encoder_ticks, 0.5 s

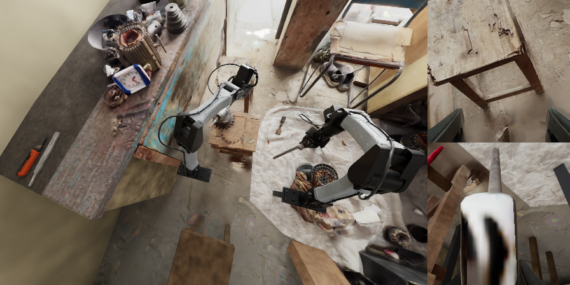R joints 0 108 76 -71 -15 37, 286 -266 61, -22 26 -94, -63 -77 -7, 29. L joints -25 110 96 -29 -17 4, 504 126 200, 75 -4 -66, -26 -94 -24, 55. Camera -15 85 804, 26 18 -95, 24 -96 -12
2049,3271,2909,1240,1876,2469,29,1762,3304,3137,1718,1855,2089,55

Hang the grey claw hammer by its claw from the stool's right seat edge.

2158,3318,2962,1214,1952,2204,0,1783,3294,3169,1660,1876,2113,55
